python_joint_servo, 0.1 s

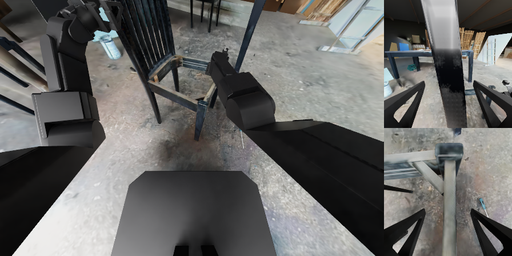R joints -60 -8 13 -28 -10 -36 53, 819 -146 406, 53 -21 -82, -39 -92 -2, 90. L joints 47 -24 4 71 35 -30 -27, 771 308 696, 91 -39 15, -39 -92 0, 99. Torso joints 300. Base. Camera 218 23 808, 50 -2 -86, 0 -100 2
right.servo_j([-1.052, -0.143, 0.226, -0.494, -0.170, -0.636, 0.922])
right.gripper.move(0.090)
left.servo_j([0.817, -0.414, 0.061, 1.248, 0.617, -0.518, -0.475])
left.gripper.move(0.099)
torso.move(0.300)
base.move(0.000, 0.000, 0.000)

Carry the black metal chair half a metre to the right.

right.servo_j([-1.052, -0.143, 0.226, -0.473, -0.170, -0.634, 0.906])
left.servo_j([0.832, -0.407, 0.053, 1.230, 0.608, -0.517, -0.469])
